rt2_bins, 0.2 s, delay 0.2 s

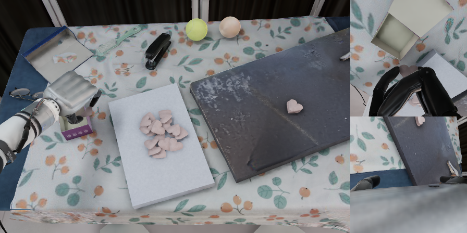R 323 -417 141, 51 44 -74, 85 -9 53, 97, tips -17 71 142, -22 155 140, -27 82 85, -45 82 84, -55 84 62. L 422 301 79, -6 -21 -98, 85 -53 6, 34, tips 28 92 117, 48 122 133, 39 81 78, 58 80 75, 65 81 53. Camera 21 16 740, 50 8 -86, 4 -100 -7

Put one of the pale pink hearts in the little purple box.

0 128 128 128 128 128 128 2 128 128 128 128 128 128 128 128 128 128 128 128 128 128 128 128 136 127 129 131 134 210 128 128 128 128 128 128 128 128 128 128 128 128 128 128 128
